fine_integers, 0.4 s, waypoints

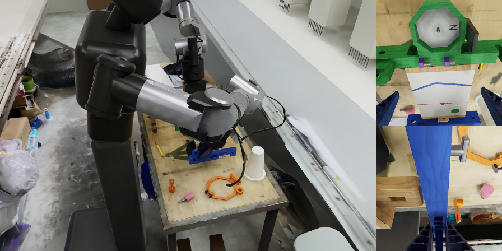R 251 -138 102, -50 -11 -86, 16 -99 3, 16. L 271 54 132, 4 -28 -96, 99 16 0, 102. Camera 113 -981 905, 9 78 -62, 99 -12 0
25113,-13777,10184,29522,2218,-8022,1578,27127,5401,13190,18816,22176,-2775,10196

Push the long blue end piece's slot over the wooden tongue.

25116,-13770,10190,29527,2214,-8002,0,27514,4497,9881,18825,22179,-2767,10340
